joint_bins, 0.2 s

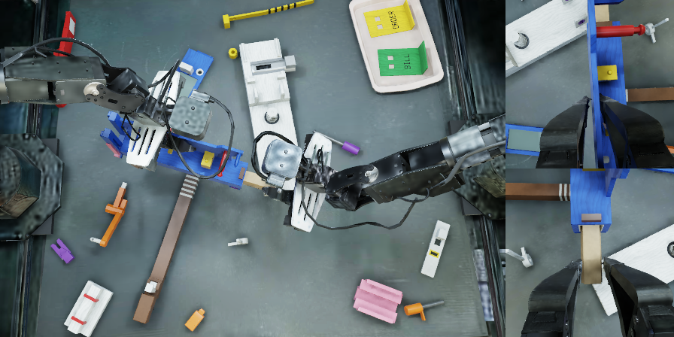R joints 13 3 34 -58 25 80, -31 -22 100, 21 66 -72, 95 -31 0, 18. L joints 12 -12 35 -21 42 43, 31 107 142, -15 -47 -87, -95 32 -1, 5. Camera -199 8 874, 24 0 -97, -4 -100 -1

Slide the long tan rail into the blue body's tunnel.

126 130 125 131 127 124 0 128 128 128 128 128 128 0
